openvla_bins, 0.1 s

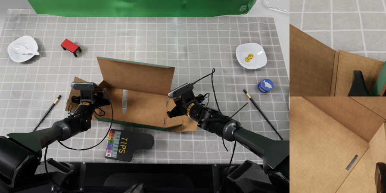R 124 17 837, -30 -22 93, 88 -45 18, 3. L -196 -21 875, 7 -48 87, 100 7 -4, 31. Camera 856, -2 -34 -94

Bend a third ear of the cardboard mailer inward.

129 129 129 127 128 129 0 130 128 128 128 128 128 52
